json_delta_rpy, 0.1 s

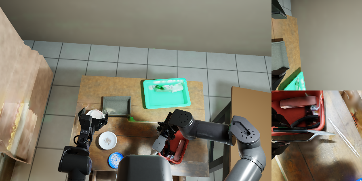R 379 -125 66, -1 1 -100, 46 89 0, 33. L 462 233 197, 95 -13 -29, -14 -99 0, 107. Camera 26 25 1342, 43 1 -90, 6 -100 1

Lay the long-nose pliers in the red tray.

{"right": {"position": {"x": 3.0, "y": -10.5, "z": -0.8}, "rotation": {"roll": -0.1, "pitch": -0.2, "yaw": 1.4}, "grip": 0.00}}
